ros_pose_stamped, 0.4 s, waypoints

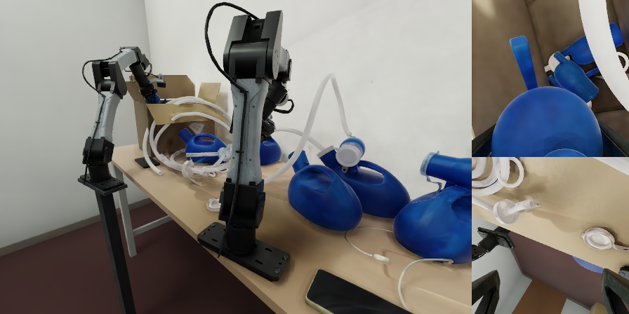R 240 -155 187, -29 51 -81, -20 -86 -47, 86. L 415 533 280, 47 7 -88, -50 -80 -33, 66. Camera -312 -514 333, 78 54 -30, 57 -82 0
right_pose: {position: {x: 0.2400, y: -0.1546, z: 0.1874}, orientation: {x: -0.950, y: 0.059, z: 0.166, w: 0.256}}
right_gripper: {position: 0.0856}
left_pose: {position: {x: 0.4146, y: 0.5332, z: 0.2797}, orientation: {x: -0.924, y: 0.296, z: -0.218, w: 0.107}}
left_gripper: {position: 0.0657}

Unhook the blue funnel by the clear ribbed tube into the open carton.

right_pose: {position: {x: 0.2399, y: -0.1546, z: 0.1874}, orientation: {x: -0.950, y: 0.059, z: 0.166, w: 0.256}}
right_gripper: {position: 0.0861}
left_pose: {position: {x: 0.4216, y: 0.5412, z: 0.2487}, orientation: {x: -0.935, y: 0.274, z: -0.211, w: 0.074}}
left_gripper: {position: 0.0850}
